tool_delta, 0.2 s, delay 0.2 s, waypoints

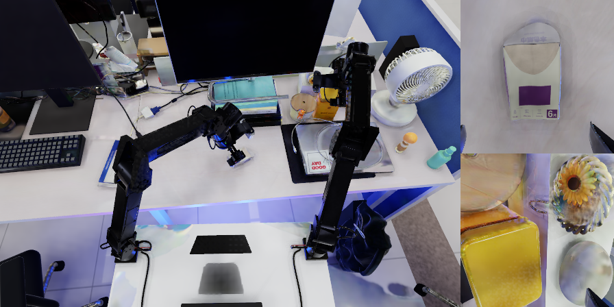R 375 747 728, 2 87 48, 8 -48 87, 88. L -12 833 510, 26 95 15, 48 1 -88, 88. Camera 914, -2 86 51, 100 2 0

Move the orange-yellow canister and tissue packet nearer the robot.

R500503501502499497500 L503505501498498501500
